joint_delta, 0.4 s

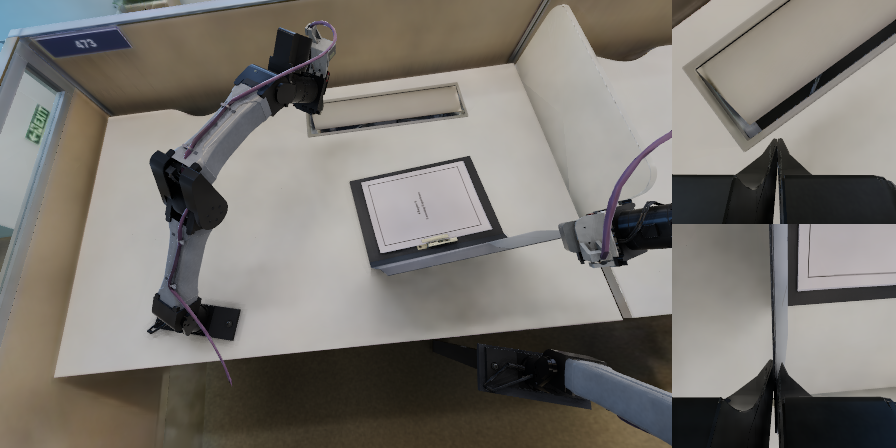R joints -2 81 86 -92 -28 -113, 247 -357 221, 7 46 -88, 91 32 24, 2. L joints -23 142 139 -41 0 0, 580 160 132, 67 -28 -69, -38 -93 0, 0. Camera 51 2 715, 32 11 -94, 14 -99 -7

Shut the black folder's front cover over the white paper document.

R499502501504497505498
